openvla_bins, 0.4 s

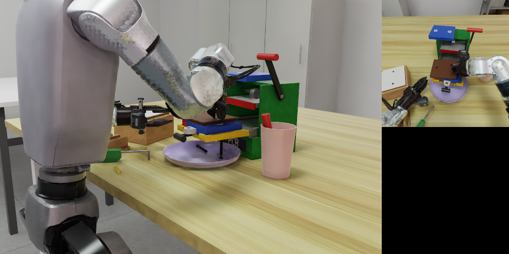R 66 -28 919, 22 61 76, -78 -36 51, 21. L -60 -29 994, 99 -2 12, 1 -98 -22, 22. Camera 291, 0 -97 -22

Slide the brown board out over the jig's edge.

126 126 132 128 128 128 60 128 128 128 128 128 128 67
